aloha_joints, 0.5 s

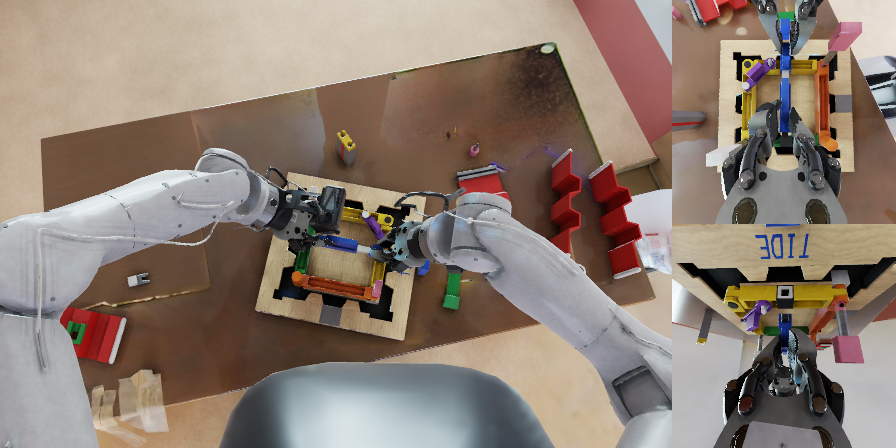R joints -33 -48 24 -98 148 29 -59, 407 -60 108, 9 50 -86, -99 17 0, 10. L joints -10 -67 46 -72 30 -39 19, 424 39 111, -13 -71 -69, -99 16 1, 10. Camera 190 16 1005, 28 1 -96, 4 -100 0
[-0.183, -1.165, 0.808, -1.252, 0.524, -0.686, 0.334, 0.08, -0.569, -0.845, 0.421, -1.708, 2.583, 0.506, -1.024, 0.08]

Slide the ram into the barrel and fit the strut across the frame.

[-0.187, -1.166, 0.813, -1.254, 0.523, -0.683, 0.338, 0.00, -0.557, -0.893, 0.412, -1.688, 2.577, 0.484, -1.042, 0.00]
